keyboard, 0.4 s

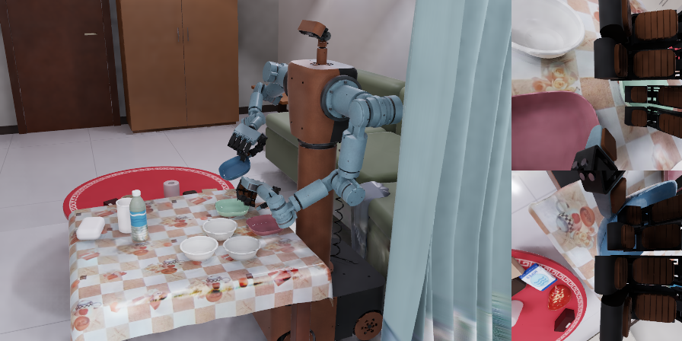R -53 714 2090, -24 97 10, 64 7 76, 0, tips -70 -83 97, -68 -97 102, -39 -86 79, -14 -81 61, 5 -92 52. L -7 825 1832, -24 97 -10, -61 -7 79, 29, tips -74 80 103, -73 117 109, -50 128 108, -12 83 61, 8 92 54. Camera 894, 0 34 94, 100 0 0

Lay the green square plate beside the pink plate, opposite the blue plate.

L> a38 f9 w55 q11 index 0 1 0 middle 0 1 0
